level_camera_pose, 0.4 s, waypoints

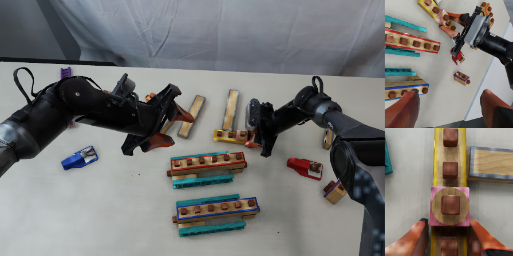R 165 737 456, -49 87 9, 16 -1 99, 31. L -31 496 329, 68 69 24, 60 -72 36, 56. Camera 758, 0 83 55, 100 0 0
R541684364451587509516499599031 L492624332568569524560428536056

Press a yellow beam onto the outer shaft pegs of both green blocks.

R534661353432571519543518588000 L512630338574559532560420509069
